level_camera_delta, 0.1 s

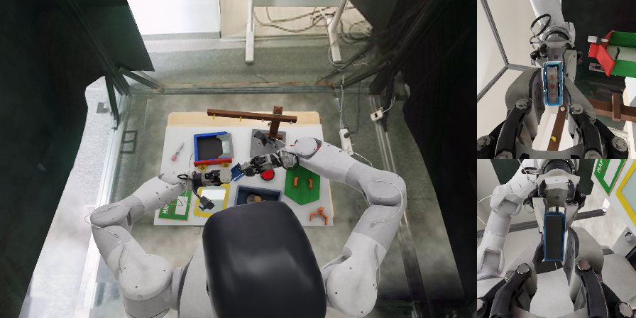R 11 990 377, -95 25 -17, 26 97 0, 21. L -36 1003 349, 97 -26 0, 26 97 0, 19. Camera 1239, -1 92 39, 100 1 0

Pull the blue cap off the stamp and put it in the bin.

R507498506500500500479 L495502498500500500482
